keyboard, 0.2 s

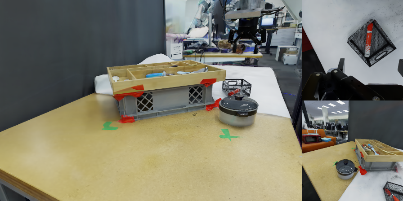R 415 115 869, 0 100 -1, -69 0 73, 88. Camera 312, -1 35 94, 100 4 0

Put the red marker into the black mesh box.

-
